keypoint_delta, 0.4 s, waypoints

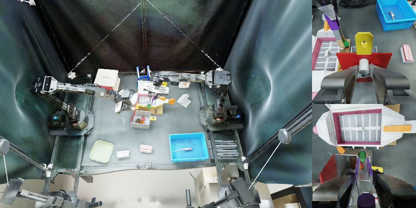R -8 1131 748, -22 97 2, 97 22 -10, 22. L -138 1157 688, 72 69 -6, -9 0 -100, 18. Camera 1340, 1 85 53, 100 -1 0

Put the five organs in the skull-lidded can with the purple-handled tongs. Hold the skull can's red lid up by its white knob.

R509517445486491502463493505 L500500500501499504500500495
